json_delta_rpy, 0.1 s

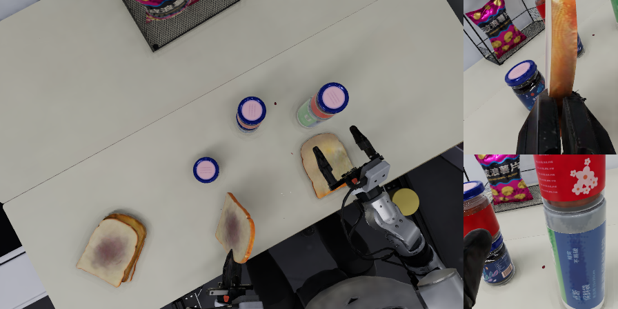R 304 -134 156, 99 8 -6, 7 -98 -19, 82. L 192 159 133, 85 -52 -4, -47 -74 -47, 4. Camera 339 91 986, 5 -2 -100, -45 -90 0

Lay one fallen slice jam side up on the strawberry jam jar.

{"right": {"position": {"x": -1.0, "y": 1.0, "z": -2.4}, "rotation": {"roll": 1.8, "pitch": 1.1, "yaw": 0.4}, "grip": 1.00}, "left": {"position": {"x": 11.8, "y": -7.9, "z": 6.6}, "rotation": {"roll": 1.8, "pitch": -1.3, "yaw": 0.3}, "grip": 0.00}}
